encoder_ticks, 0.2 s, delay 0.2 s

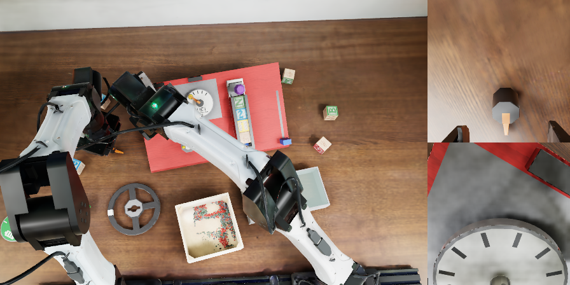R joints 49 142 135 -62 20 9, 423 138 109, 49 4 -87, 55 -79 27, 89. L joints 4 113 81 -58 -2 -64, 362 284 48, -2 2 -100, 95 -32 -3, 45. Camera 34 36 895, 36 -2 -93, -4 -100 1
2601,3662,3589,1346,2278,2152,89,2099,3330,2965,1387,2030,1315,45

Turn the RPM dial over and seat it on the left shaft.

2602,3662,3589,1346,2273,2152,90,2099,3330,2965,1387,2030,1315,46
